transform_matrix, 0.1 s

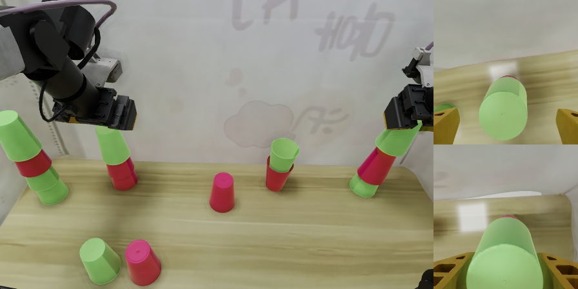R 288 -340 212, 41 -4 -91, -10 -99 0, 47. L 335 243 197, 44 -8 -89, -21 -98 -1, 76. Camera -84 56 544, 70 -6 -71, -6 -100 2
right matrix: 0.905 -0.104 0.412 0.288 -0.095 -0.995 -0.042 -0.340 0.415 -0.001 -0.910 0.212; gripper: 0.047
left matrix: 0.873 -0.206 0.442 0.335 -0.190 -0.978 -0.080 0.243 0.449 -0.015 -0.893 0.197; gripper: 0.076

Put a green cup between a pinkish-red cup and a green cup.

right matrix: 0.908 -0.104 0.407 0.293 -0.095 -0.995 -0.042 -0.340 0.409 -0.001 -0.913 0.220; gripper: 0.036
left matrix: 0.859 -0.192 0.474 0.335 -0.170 -0.981 -0.091 0.248 0.483 -0.003 -0.876 0.201; gripper: 0.077
